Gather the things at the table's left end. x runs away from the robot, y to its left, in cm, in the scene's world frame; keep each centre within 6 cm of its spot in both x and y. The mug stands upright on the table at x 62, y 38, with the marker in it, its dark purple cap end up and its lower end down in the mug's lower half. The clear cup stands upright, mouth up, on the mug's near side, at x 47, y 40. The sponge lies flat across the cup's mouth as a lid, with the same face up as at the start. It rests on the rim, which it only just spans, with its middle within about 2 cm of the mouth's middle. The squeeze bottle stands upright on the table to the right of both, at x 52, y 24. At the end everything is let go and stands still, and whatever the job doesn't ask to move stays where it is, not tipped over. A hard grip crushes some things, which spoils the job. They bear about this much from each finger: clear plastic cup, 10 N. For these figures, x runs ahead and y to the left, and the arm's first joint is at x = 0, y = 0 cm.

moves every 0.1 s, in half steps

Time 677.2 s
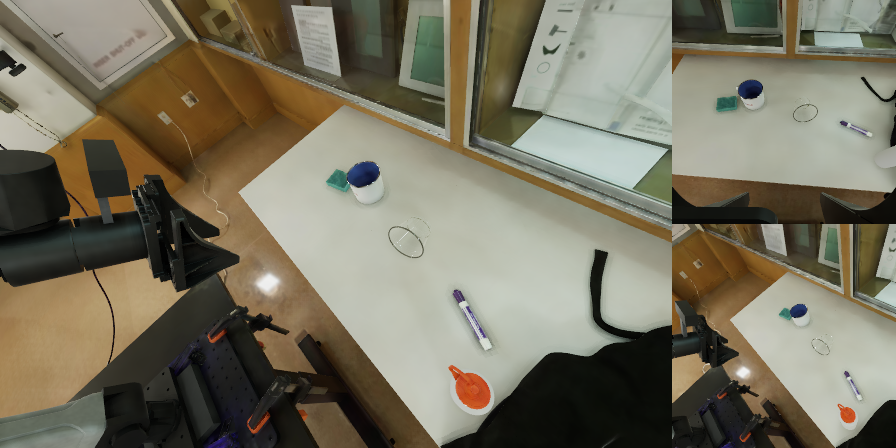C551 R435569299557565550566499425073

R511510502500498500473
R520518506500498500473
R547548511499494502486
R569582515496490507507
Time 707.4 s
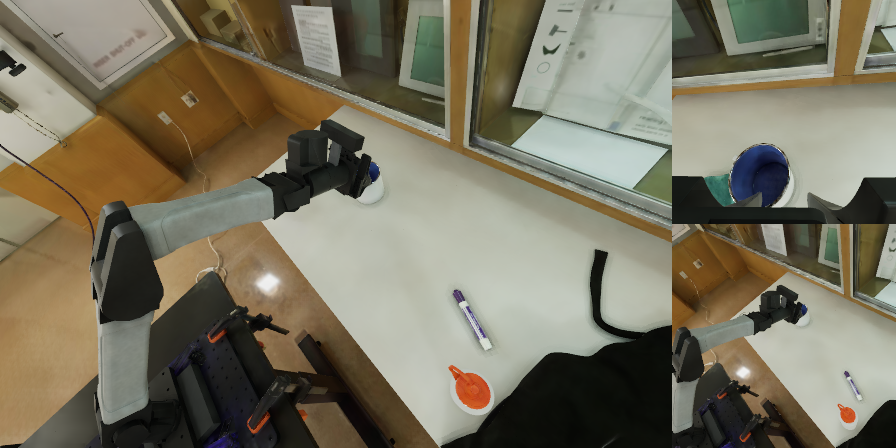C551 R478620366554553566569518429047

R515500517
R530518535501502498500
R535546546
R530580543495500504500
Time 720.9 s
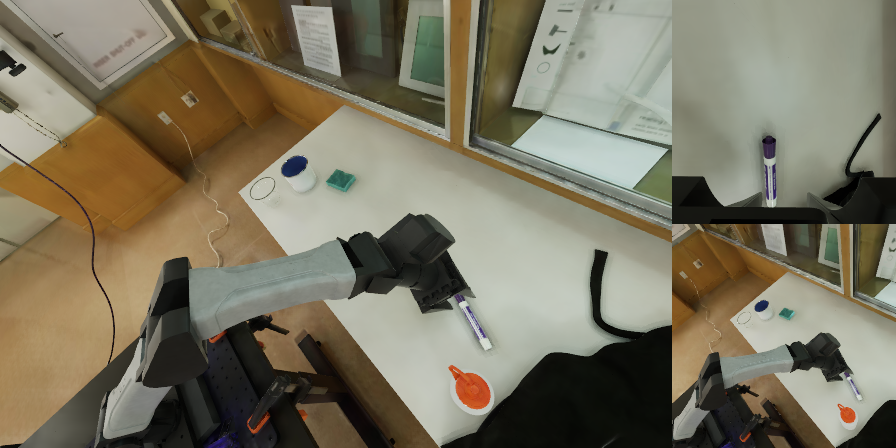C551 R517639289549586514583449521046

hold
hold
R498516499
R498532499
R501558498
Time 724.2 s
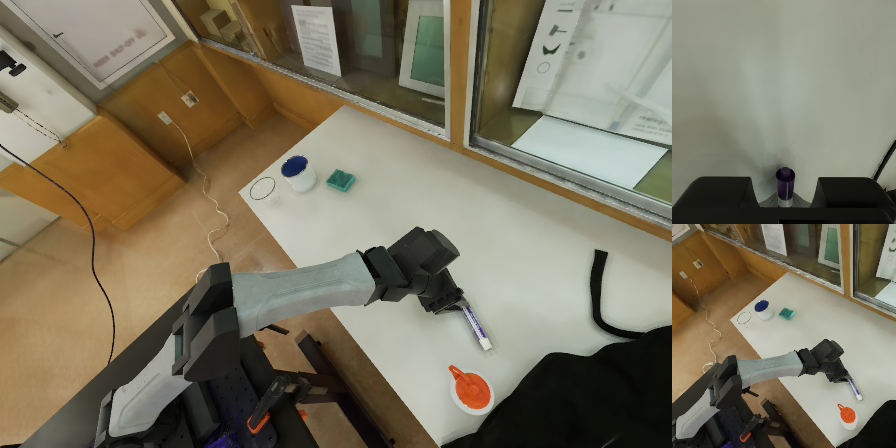C551 R519653290549586514584449521013

R518334554522502473490
R496328585530502472490
R454352625539502480490
R416386650543498489490
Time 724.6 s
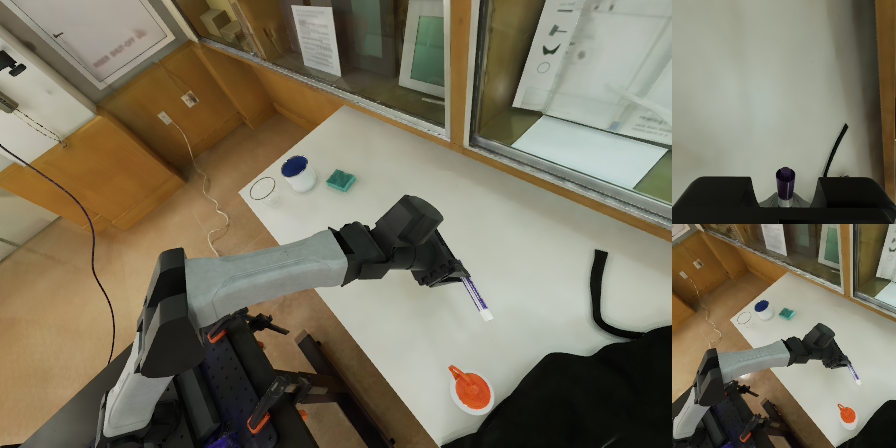C551 R519633303560576525576437512013

R396416659547500497490
R393428653548502502490
R395424642552506504490
R400412638554508504490
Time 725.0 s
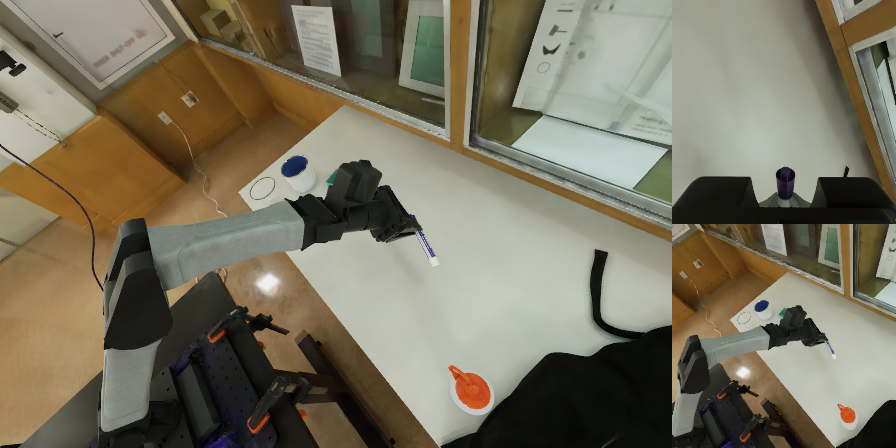C551 R504629326558571540577436501013

R401400636556508505490
R398396637557506508490
R392396633557504510490
R388398628558504513490
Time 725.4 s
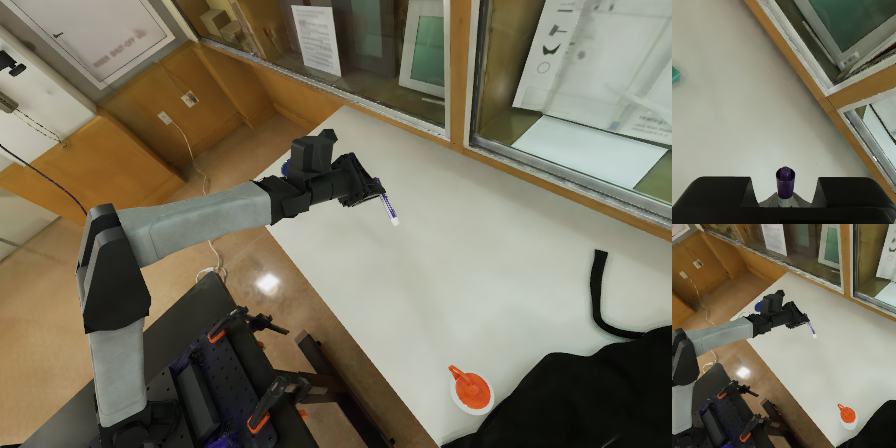C551 R486619353556558559579442482013

R382400622556502517490
R380400618556502519490
R373400614554500523490
R369400609553498524490
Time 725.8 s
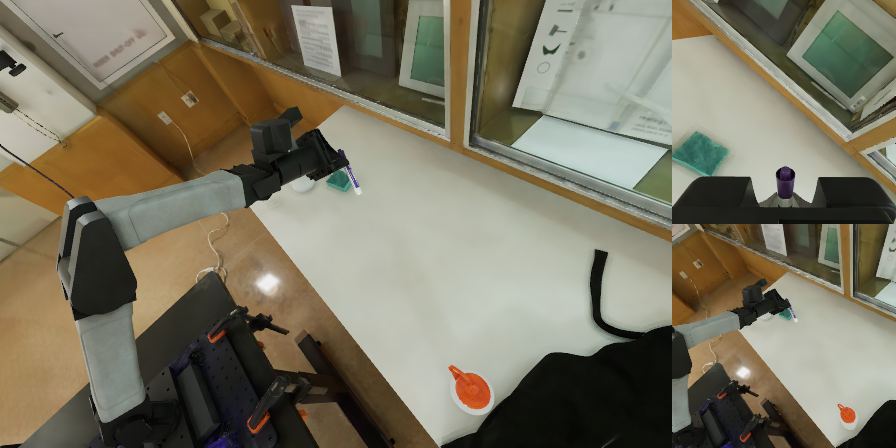C551 R467611374550545574585456469013

R367432605548496528490
R363462603544496531490
R362468602543494532490
R362476602542492534490
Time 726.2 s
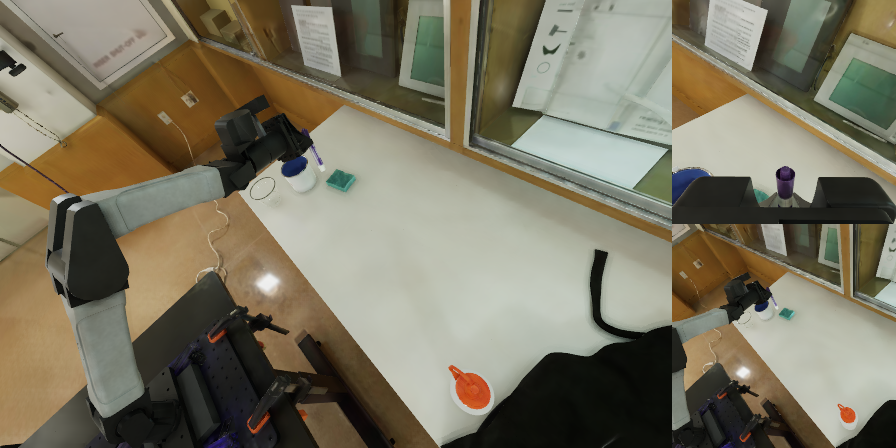C551 R445603394541531586591476466013

R364504601538492534490
R371522602536492533490
R398552578529494525490
R426572553520498520490
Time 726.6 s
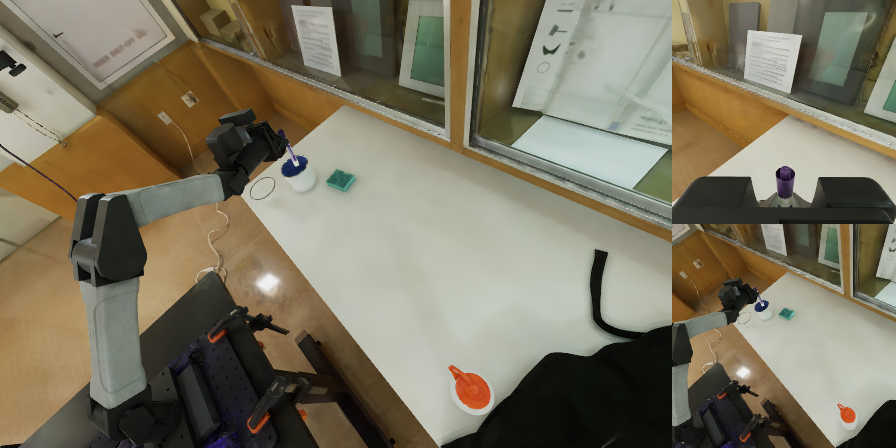C551 R423611410529520594596495471013

R467578522510502514490
R492576505505506508490
R508554498505508503490
R509540496504506500490
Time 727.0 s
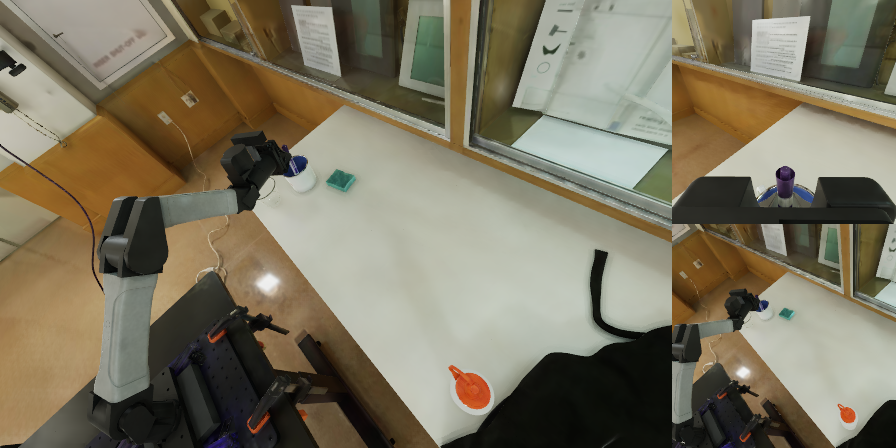C551 R419624412528519594596501472013

R509530494503506499490
R507524493
R507514493
R507510493
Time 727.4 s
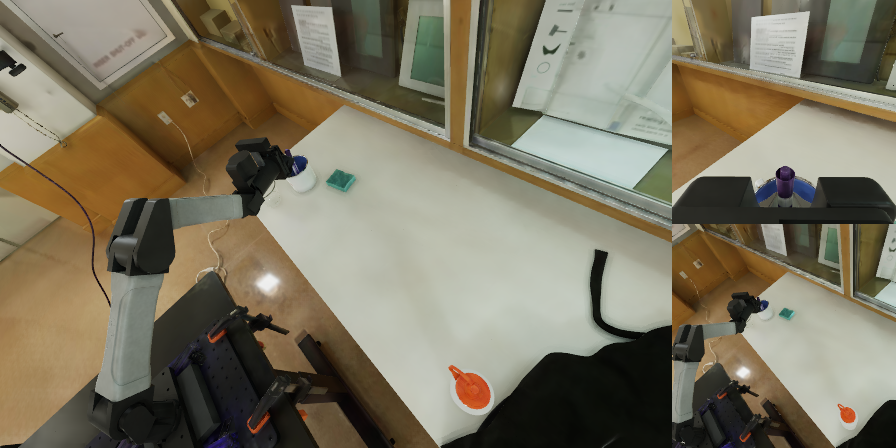C551 R419628412528518594596501471013

R507508493
R507506493
R507504493
R506502494
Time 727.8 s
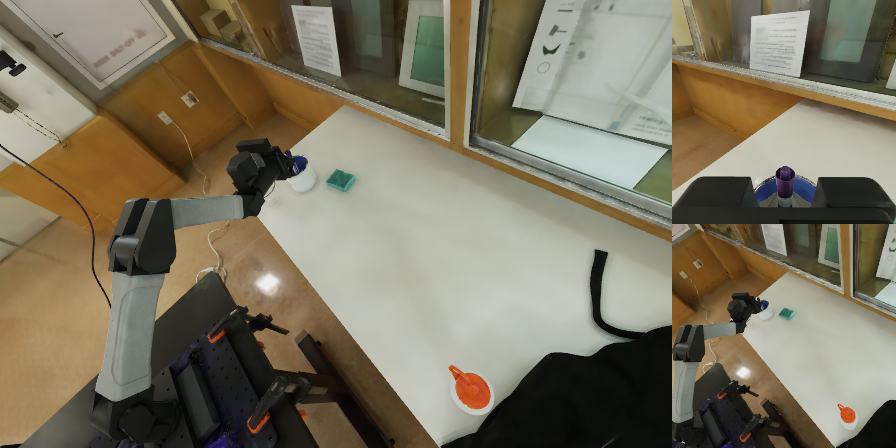C551 R419629412528518594596501471013

R507502493
R504502493
R502504494
R502502497
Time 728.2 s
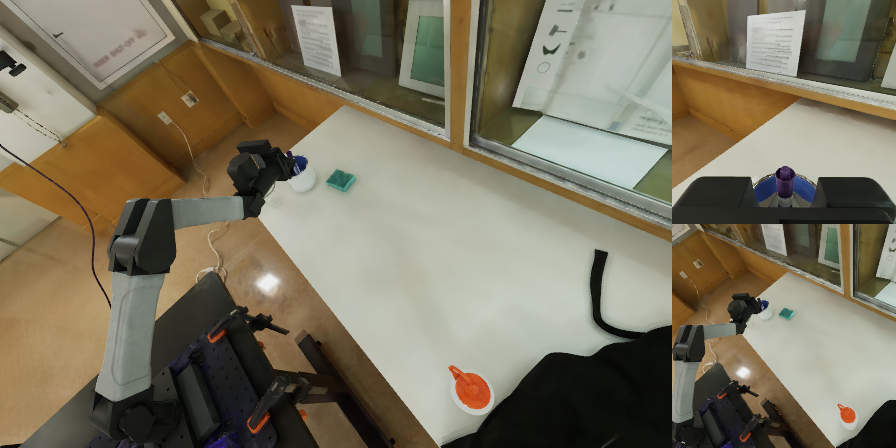C551 R420630411530518594595501469013

hold
R500496500
hold
R500496500
R500494500
R499494502
R499494502
R499494502
R499494502
R500494500500500500528
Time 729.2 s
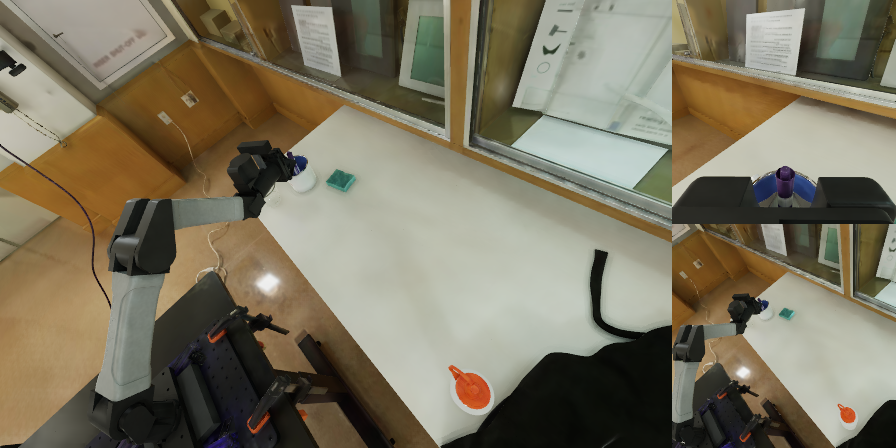C551 R420630411531518593595501469015

R499494502500500500528
R499494502500500500525
R502494501
R502494501
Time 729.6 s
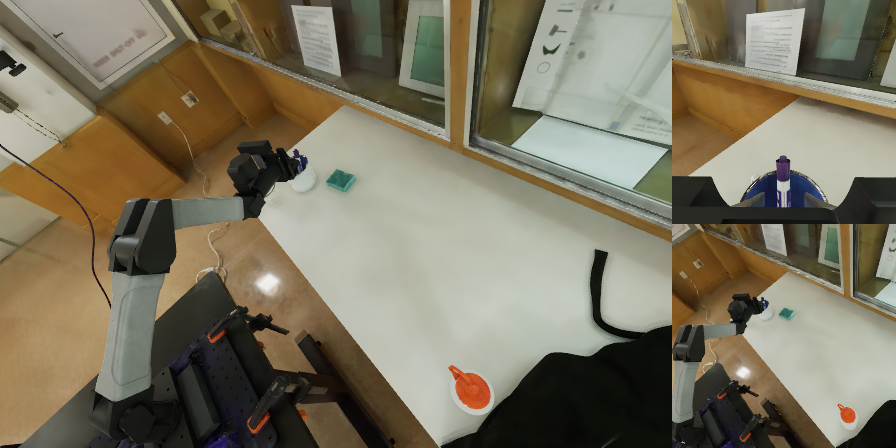C551 R420630411531518593595501469041

R502494501
R499494502
R499492502
R502492501
R502492501
R501492503
R501492503
R501492503
R501490503
R501490503
R502490501
R501492503
R501492503
R501492503
R502492501
R501492503
R503448507509500496500
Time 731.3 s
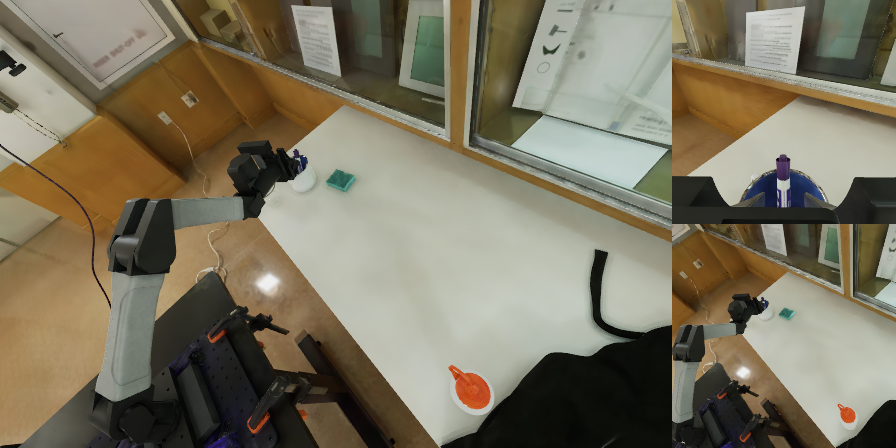C551 R420630410531519593595501469041

R504404512517500496500
R504386512519500496500
R502390511518500495500
R513410501512500496500
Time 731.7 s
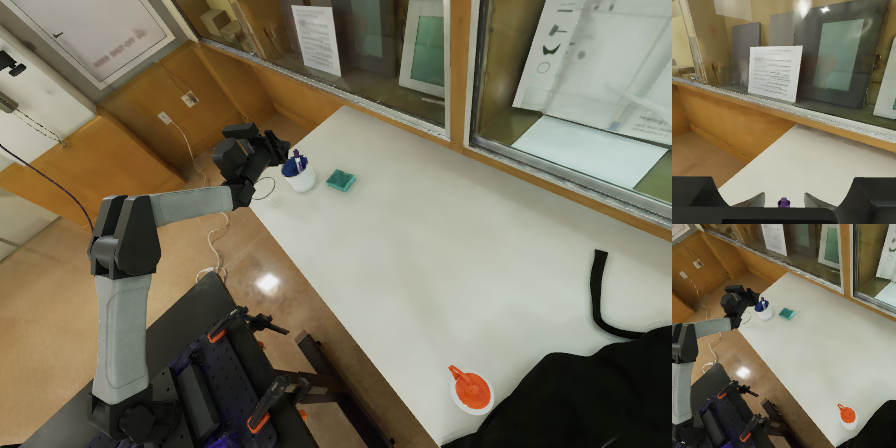C551 R420611413531508595595501469041

R526428493505500496500
R564474470488502497495
R601508450475504498495
R625578430457496504500
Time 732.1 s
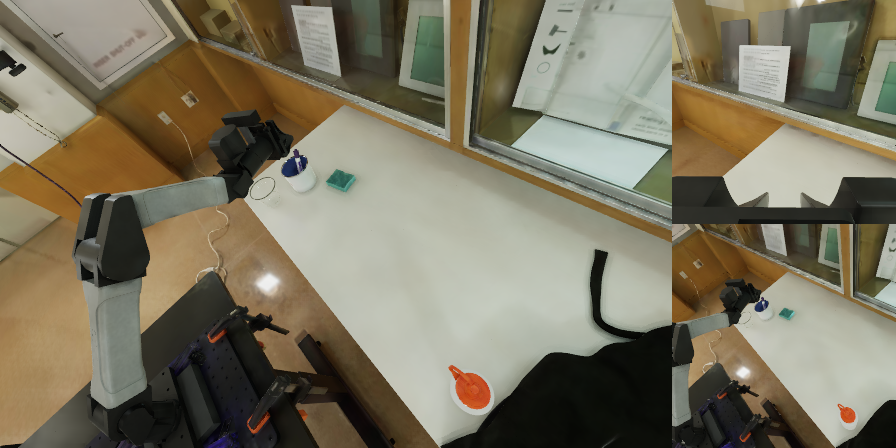C551 R431608407534518592594500466034

R627634420445486508500
R608640427450478511500
R585640441458472514500
R539648473471474512500
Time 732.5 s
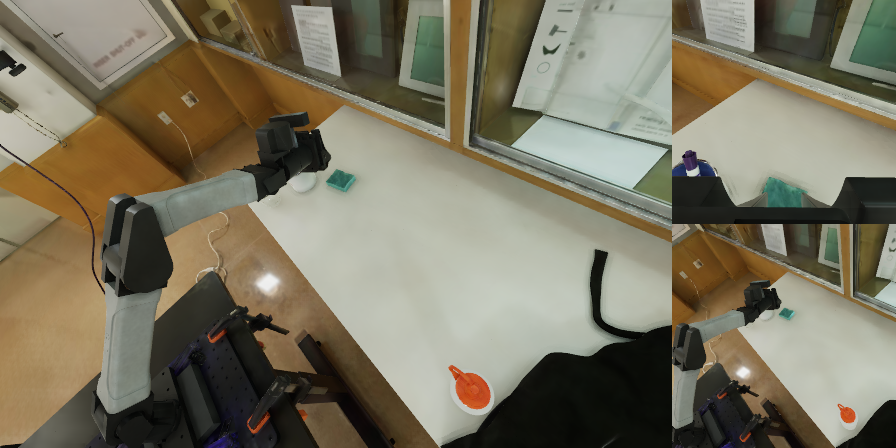C551 R452620394531542585594499467035

R507648500483478508500
R480628513487480506500
R470606509490484505500
R474576507493488503500
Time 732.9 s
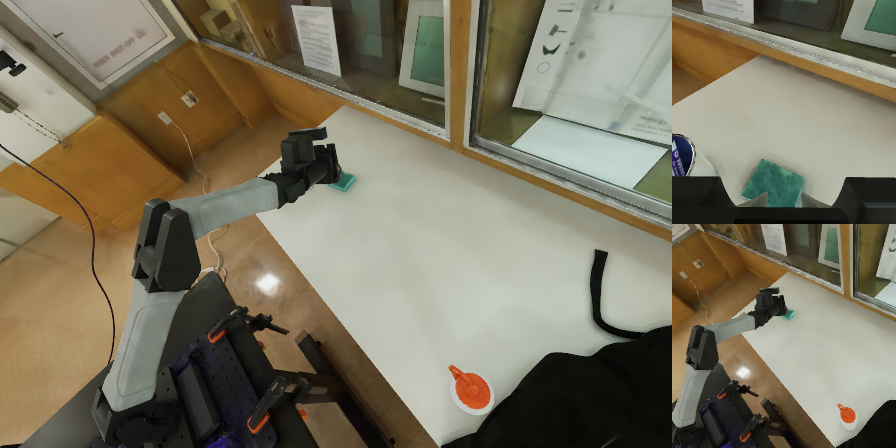C551 R455634392524548584596501472035

R481556507494490501500
R482552505494490501500
R482556505494492501500
R480562502493492503500
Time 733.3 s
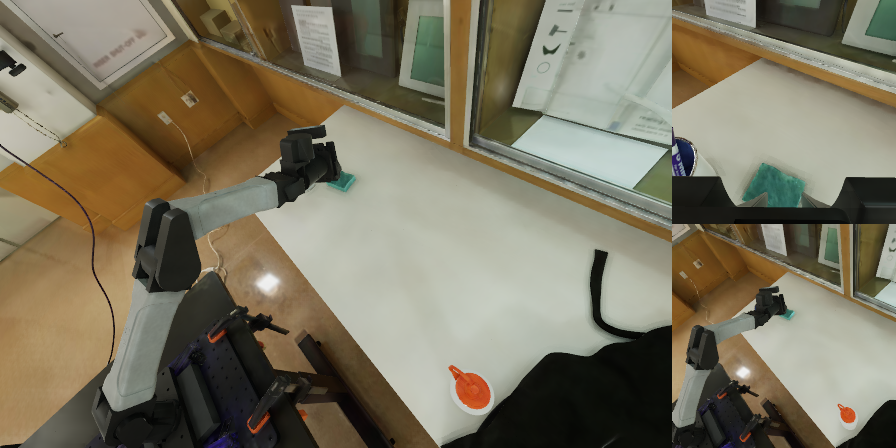C551 R455633393524547585596500473035

R481564500493492503500
R482558498493492503500
R487540499494496501500
R494514501
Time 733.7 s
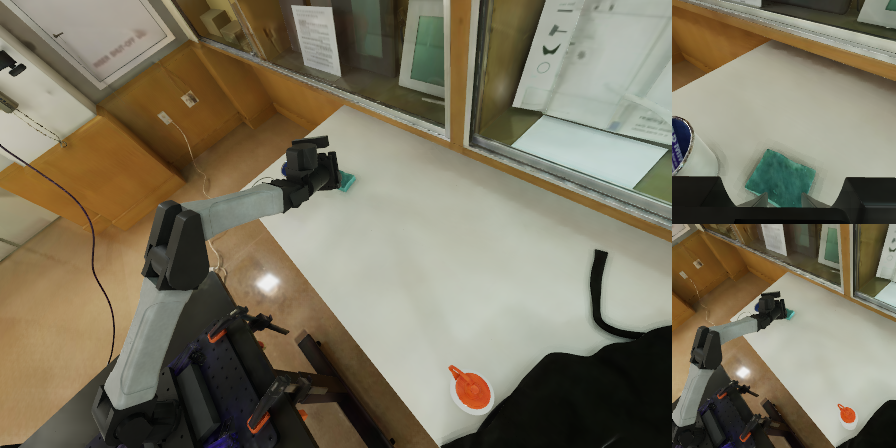C551 R452642393520551584597501476035

R501494503
R503490502
R504492500
R504492500
R504492500
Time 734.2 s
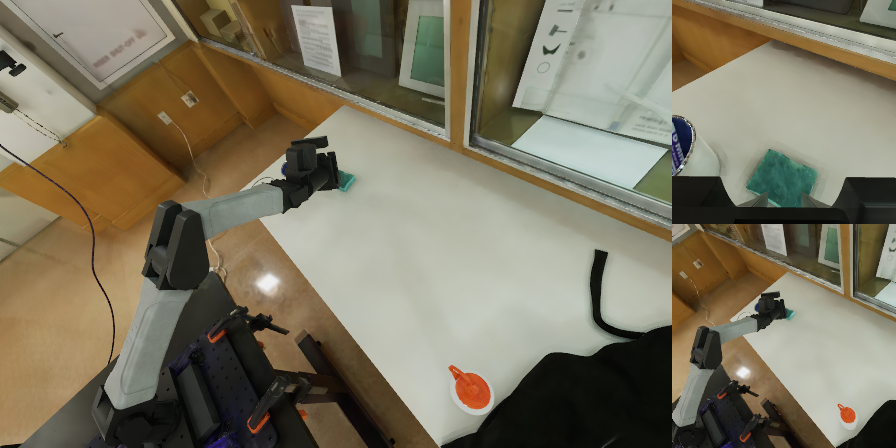C551 R452642393520551584597501476035

R504494500
R504494500
R504494500
R503494499
R503494499
R504492512
R505492522503500499500
R506516532
R497562527
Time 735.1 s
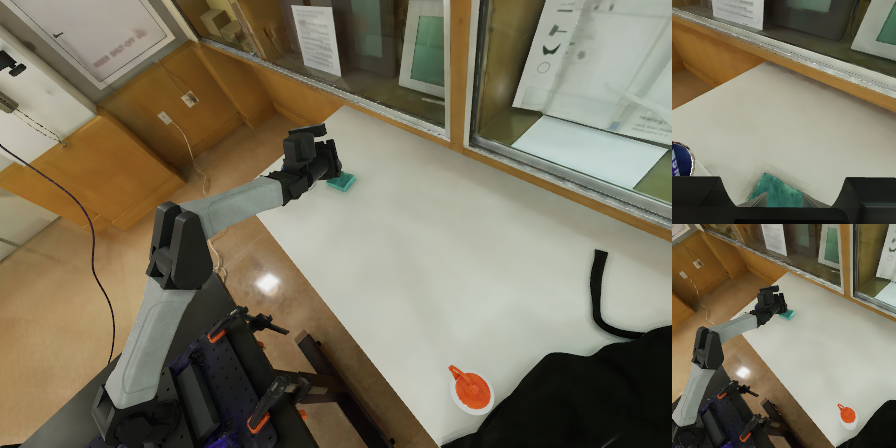C551 R455635398522545587597498476035

R487600513491498506500
R482612503487498509500
R485586498490500508500
R491552499495500504500
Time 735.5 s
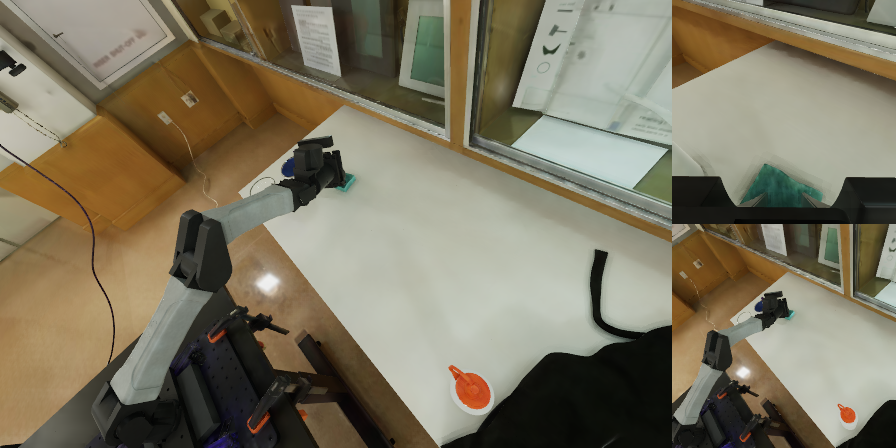C551 R454647400520548585597500477035

R492526497498504503500
R489516495498510503500
R482522484494522506500
R473530471489534510500
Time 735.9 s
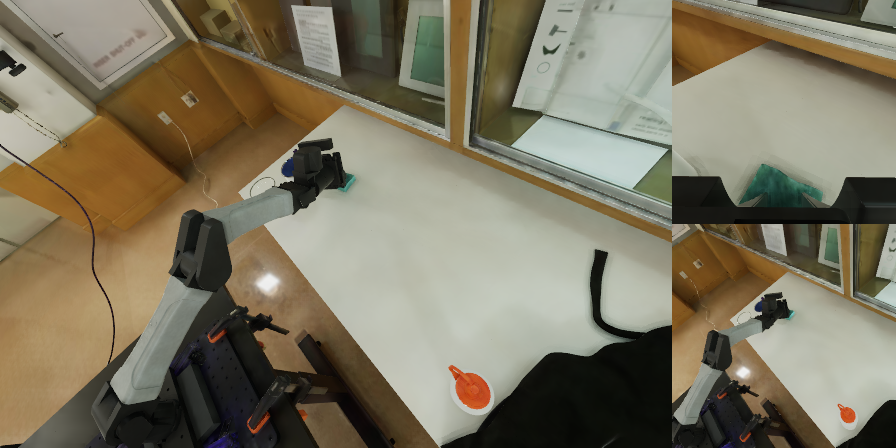C551 R453650400525548584596499472035

R465518454488550511500
R466496445494564510500
R459498424496580510500
R458502407499592509500
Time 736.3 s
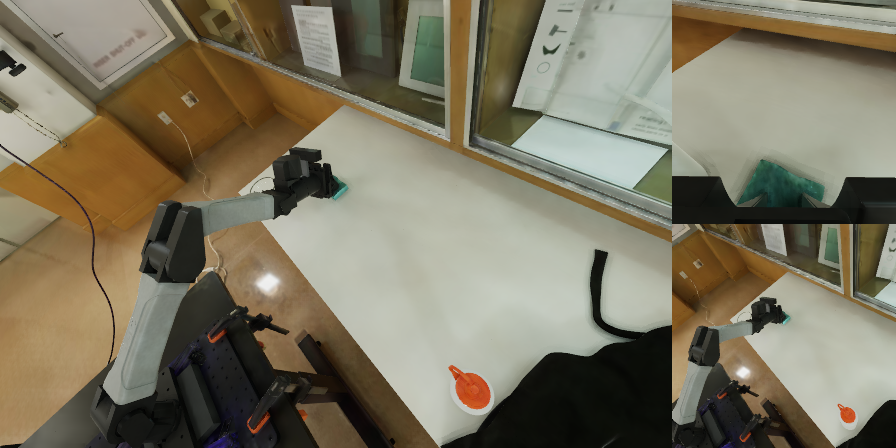C551 R446650393547551572584500446035

R465504402501588506500
R475504406503582502500
R490502423504562500500
R501502439504546500500
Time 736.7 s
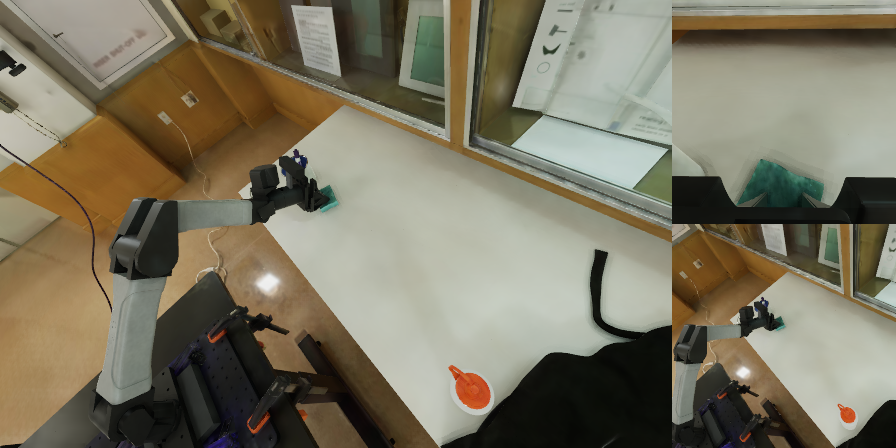C551 R441650384567550555563500422035

R504500457502528501500
R503498469502518501500
R503452488508510498500
R504410505515506495500
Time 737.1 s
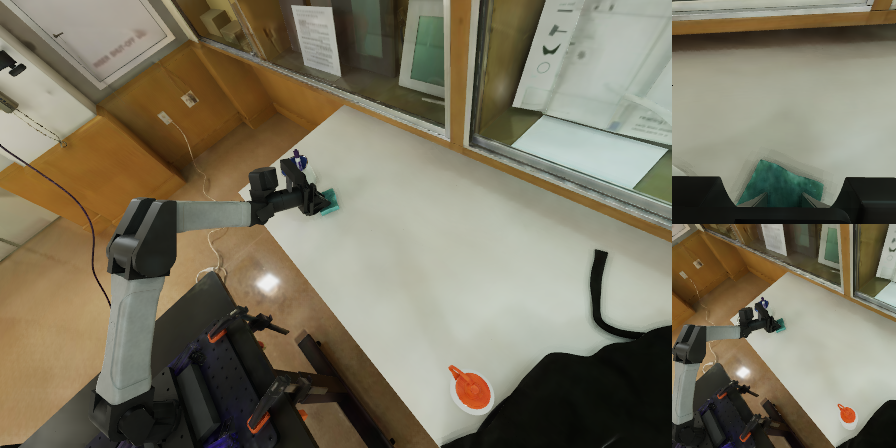C551 R442649380573549548555501416035

R505394510508486498500
R507394512500466500500
R502428501482438503540
R506466487470418502540
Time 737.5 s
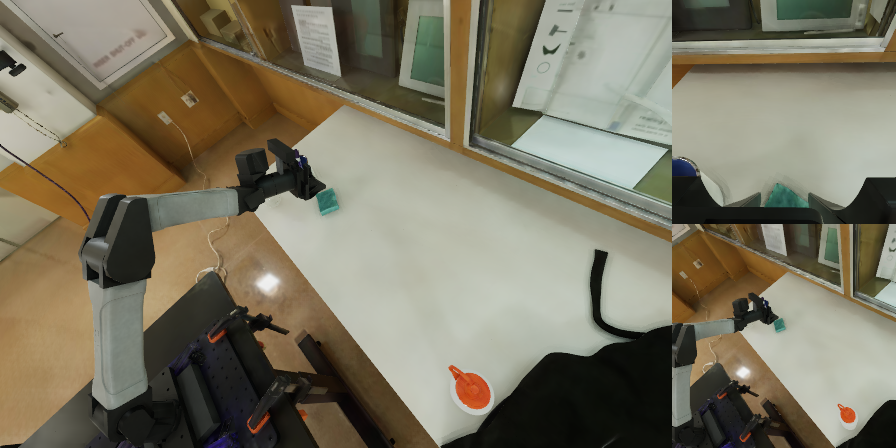C551 R443634384564549560568501427060

R503490476466404502526
R494492480470394502500
R481506481480388506500
R476518485487386509500
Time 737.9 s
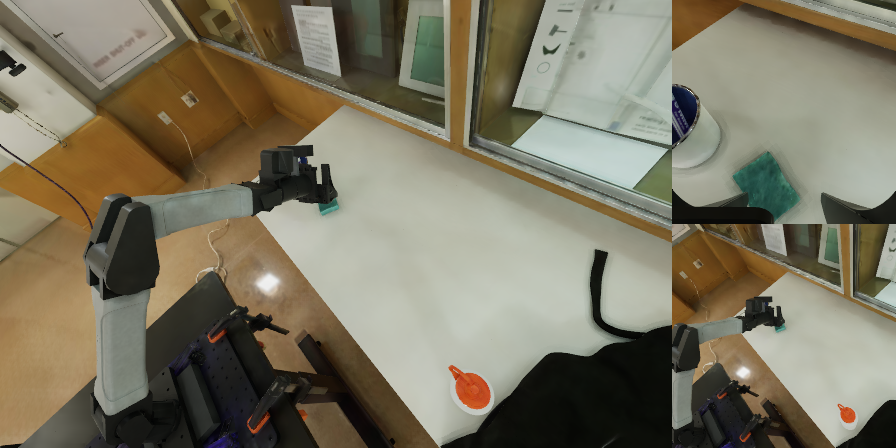C551 R446638376529566569594495465075

R475514487496402507500
R476518485501416506500
R474526486501440506500
R478526490503458507500
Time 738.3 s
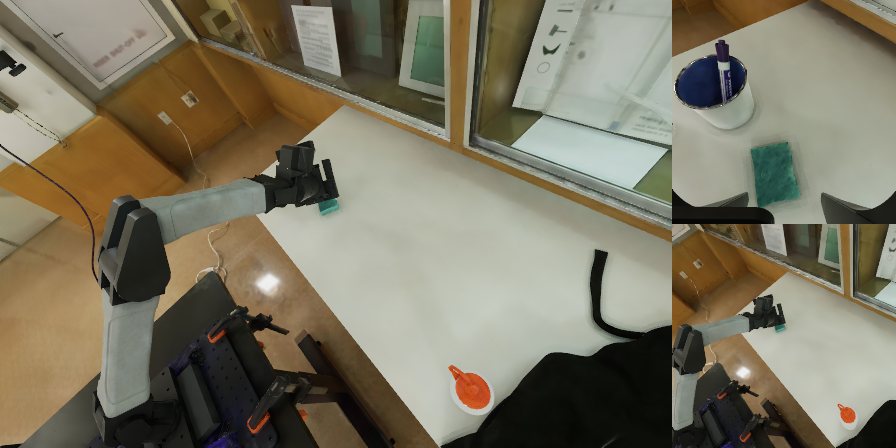C551 R444638374501567574600498501075

R483522494501474506500
R489520495501486506500
R493520493500492504500
R496524491497496505500
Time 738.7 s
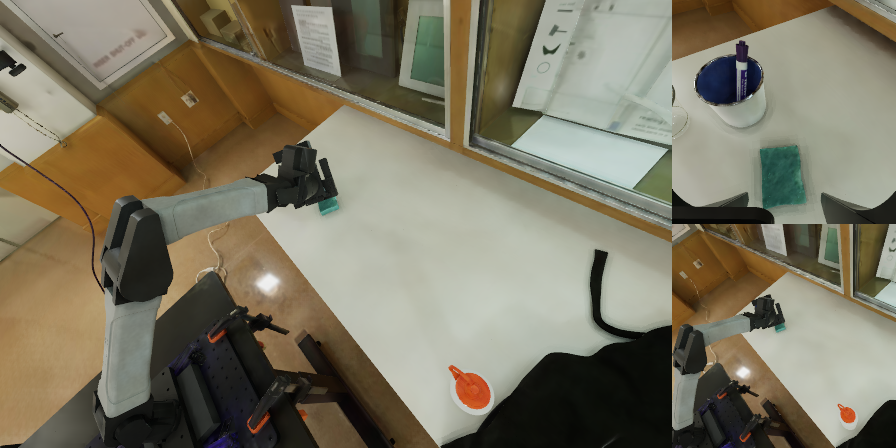C551 R443637374494566575600498509075

R499524490
R499522490
R500514493
R499506497
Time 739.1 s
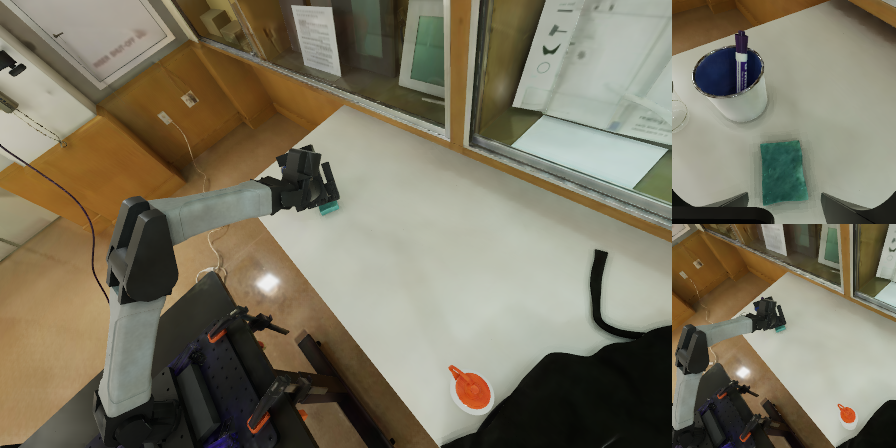C551 R443640373493567574599500510075

hold
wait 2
R501510503501492498500
R502520504501484498500
R499544513501482498500
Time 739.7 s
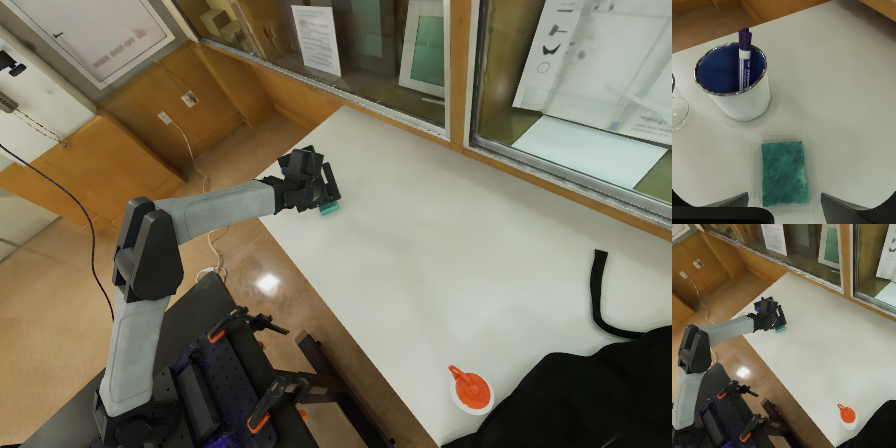C551 R443642374489567574599500514075

R497560519501484498500
R493558519501490498500
R489548517500494500500
R492524516
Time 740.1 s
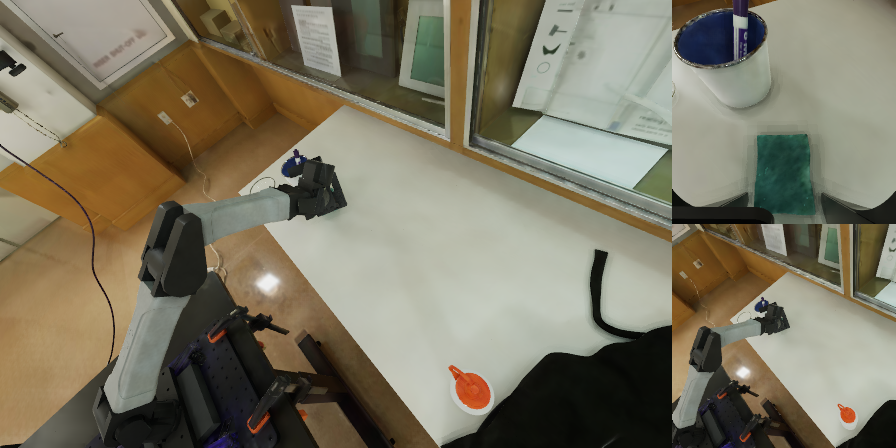C551 R443653375486568572598501518075

R495504518
R494494517505498496500
R493494515
R489498510
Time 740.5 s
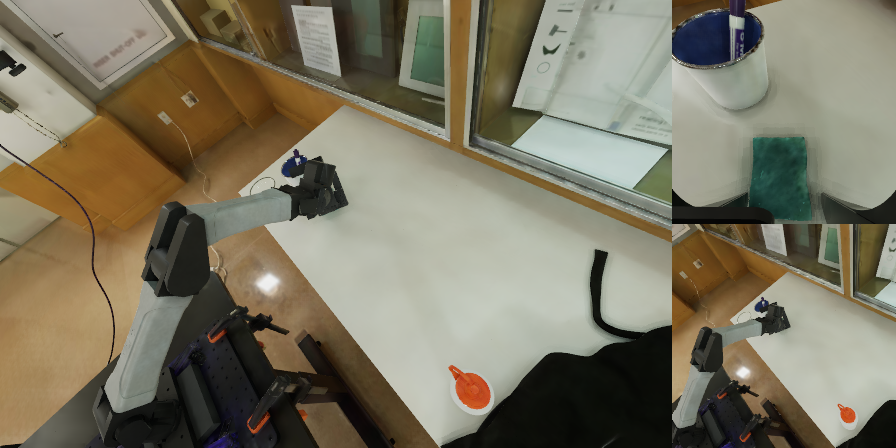C551 R444653376486567573598500518075

R489498510
R489500510
R488500507
R493500503
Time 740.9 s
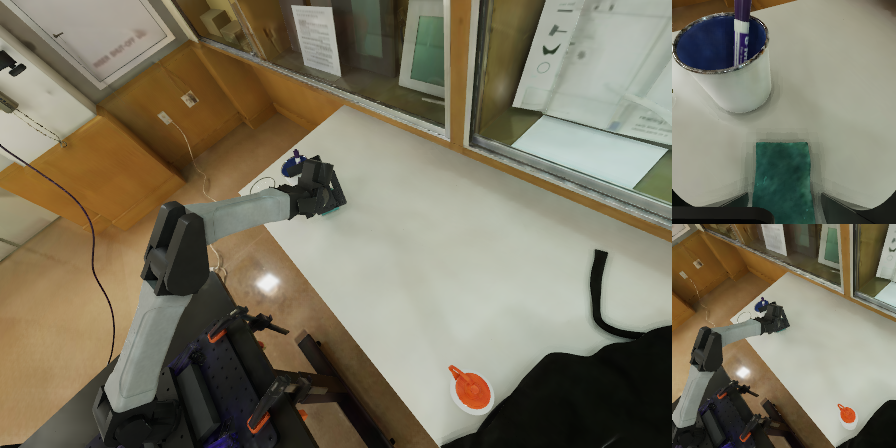C551 R442653377486566574598499519075

hold
R500502496
R502502497
R500502496
R500502496
R500502496
R500502496
R500502496
R500502496
R500502496
hold
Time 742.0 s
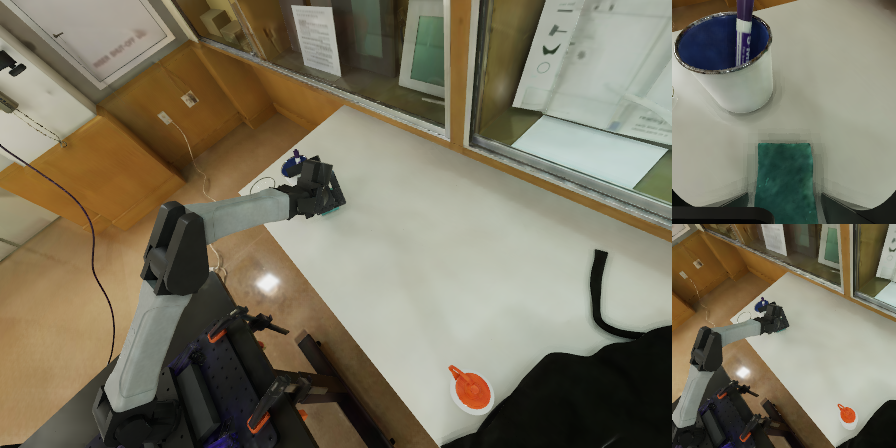C551 R442653377486566573598499520075

hold
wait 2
R502498501500500500495
R502498501500500500495
R502498501500500500490
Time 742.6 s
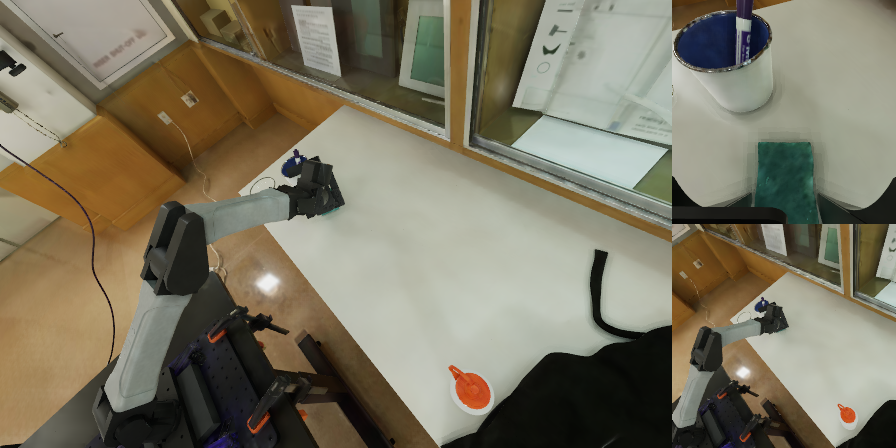C551 R442653377486567573598499520068

R501498503500500500490
R501498503500500500490
R502498501500500500490
R502496501500500500490
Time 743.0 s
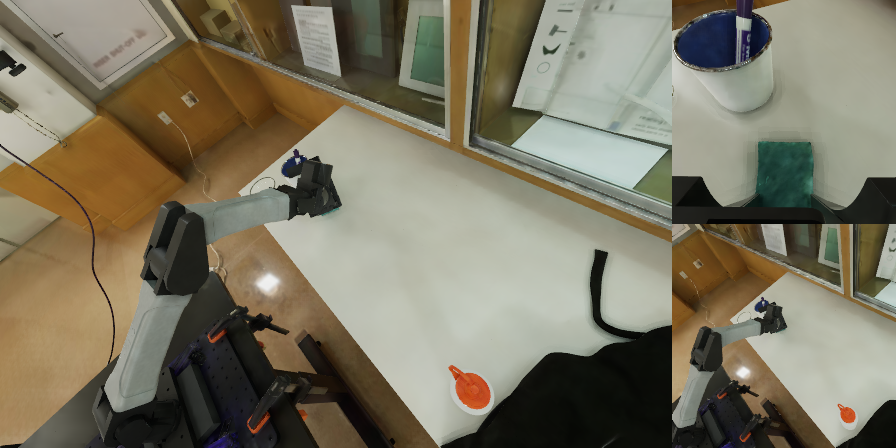C551 R442653377486567573598500520048

R501496503500500500490
R502496504500500500495
R502496504501500498495
R513454517509500494495
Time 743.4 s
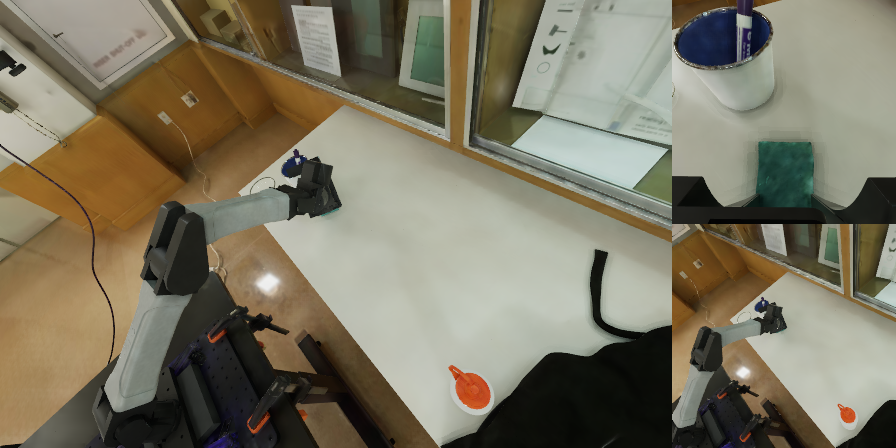C551 R441654376485567572598500520047

R521412527516500489505
R523386531520500487500
R522362536522500483500
R498338529521502482500
R470334517515504484500
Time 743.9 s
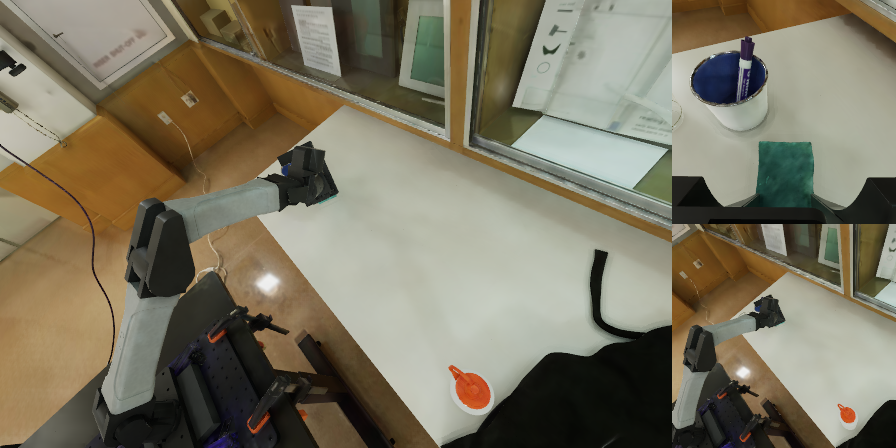C551 R444642379489563577598494519047

R419354501504512493500
R377384493496518500500
R349418506491528511500
R346440523491538518500
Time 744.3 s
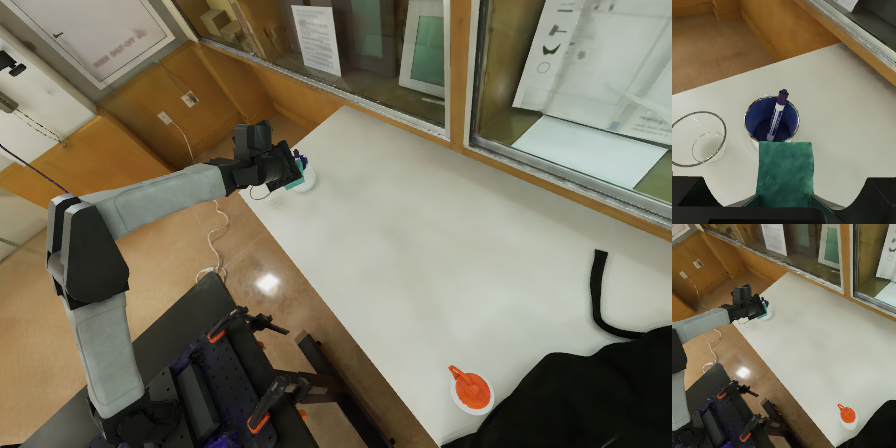C551 R425620382496563577599492512047

R353450537495542518500
R362450542500544519500
R376488537496538514500
R392518535495530508500
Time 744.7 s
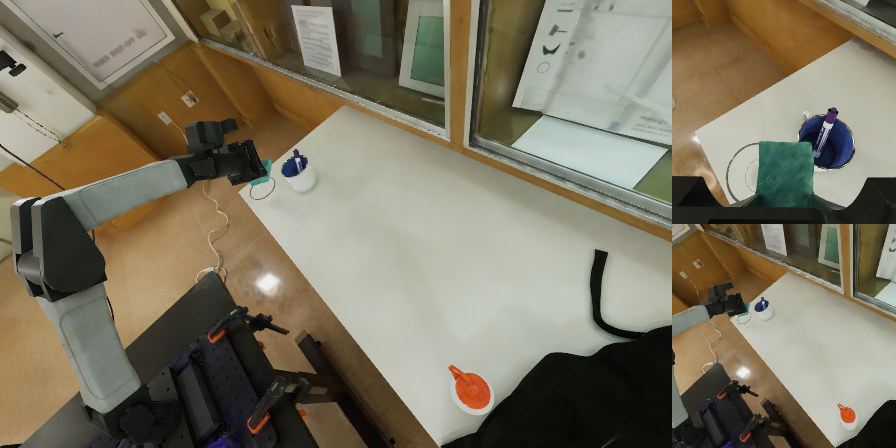C551 R399617389502566575600499498047

R424538530498524506500
R450562523498518503500
R479578508496514502500
R494580498494510501500
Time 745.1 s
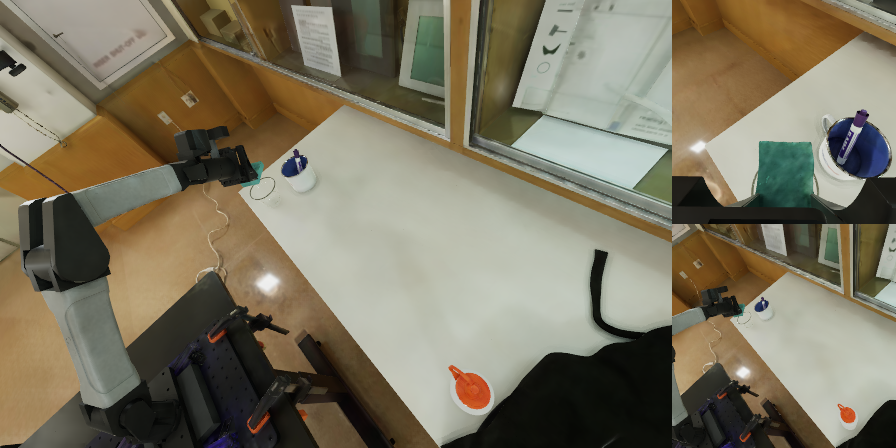C551 R390622394507565576600500491047

R501568491494506501500
R498564485492504502500
R495558482492502502500
R495550482492502502500
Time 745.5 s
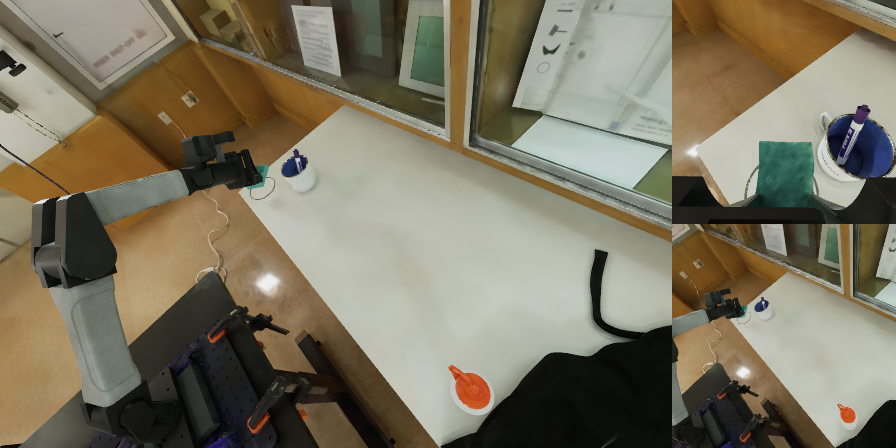C551 R391626395508564576599499489047

R495544482492500502500
R495540482492500502500
R494538484493500503500
R494538484493500503500
R495538482492500502500
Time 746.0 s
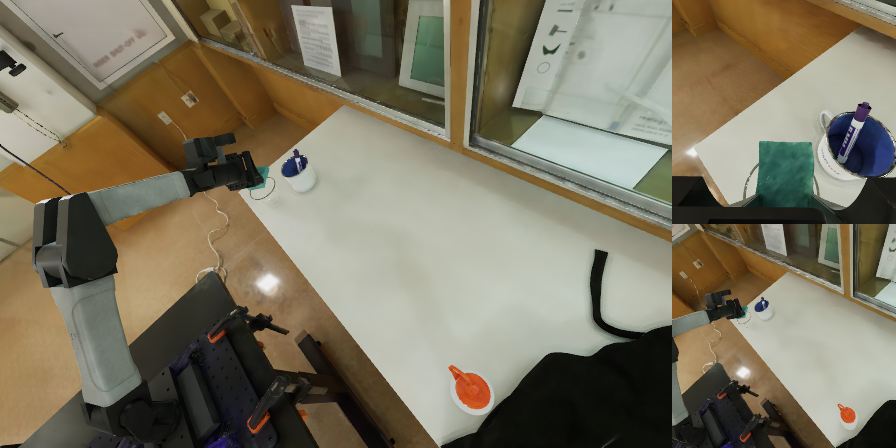C551 R391628394509565576599499489047

R494534484492500502500
R495520490
R495506497
hold
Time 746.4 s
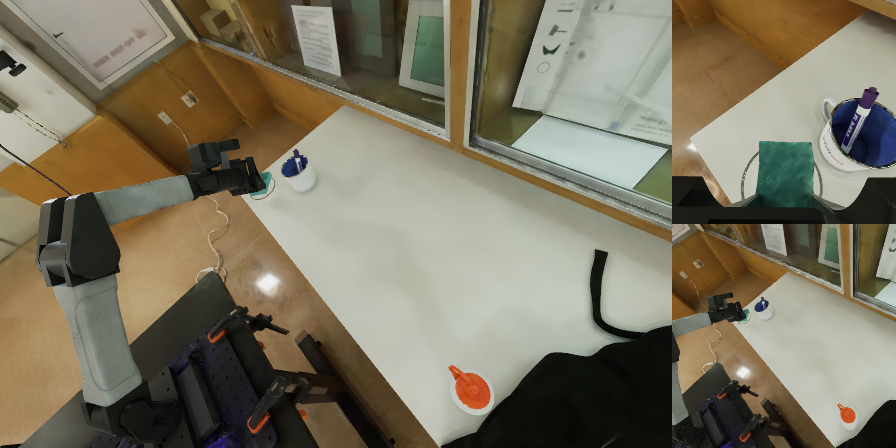C551 R390632393508567574599500489047

R497498501
R497498501
R497498501
R497498501
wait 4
R502498501500500500528
R500498500500500500528
R502498501502500501518
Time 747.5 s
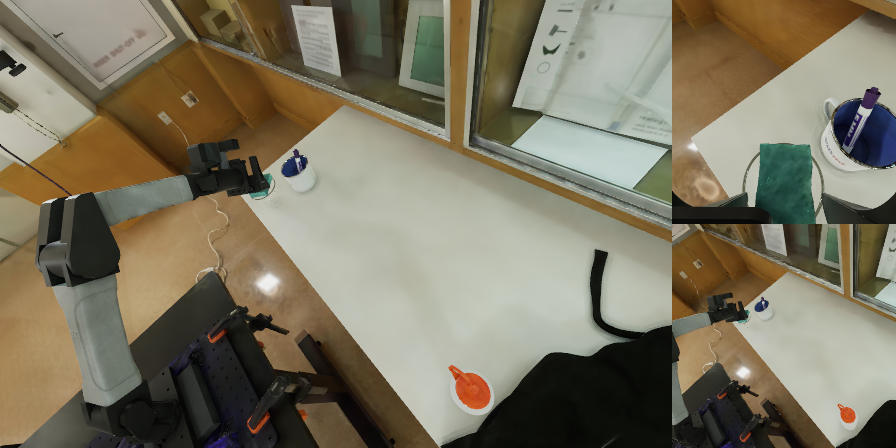C551 R390632393508567574599500489076

hold
hold
hold
hold
hold
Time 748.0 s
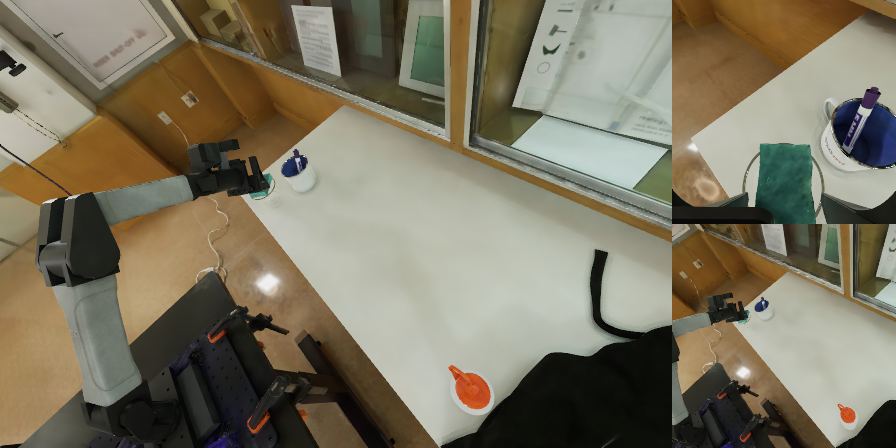C551 R390632393508567574599500489075

hold
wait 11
R500458507508500498500
R500418514515500498500
R502396515518500497500
